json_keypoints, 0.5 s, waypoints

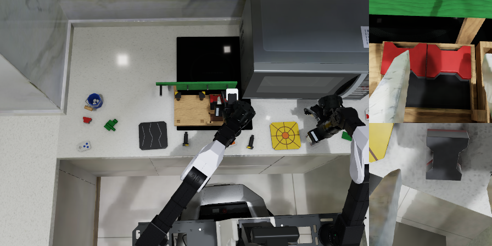R 373 -304 48, 0 0 -100, 39 -92 0, 67. L 525 39 73, 83 -1 -56, -2 -100 0, 53. Camera 59 219 1336, 28 -1 -96, -3 -100 0
{"right": {"points": [373.0, -303.9, 167.6, 356.2, -263.9, 47.5, 390.5, -344.3, 47.7]}, "left": {"points": [426.1, 40.8, 140.2, 524.8, 2.4, 72.8, 526.2, 75.9, 73.0]}}

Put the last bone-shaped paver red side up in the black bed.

{"right": {"points": [368.7, -303.6, 128.3, 357.1, -272.3, 8.0, 384.4, -334.9, 8.5]}, "left": {"points": [426.1, 40.8, 140.4, 524.8, 2.0, 72.9, 526.2, 76.3, 73.2]}}
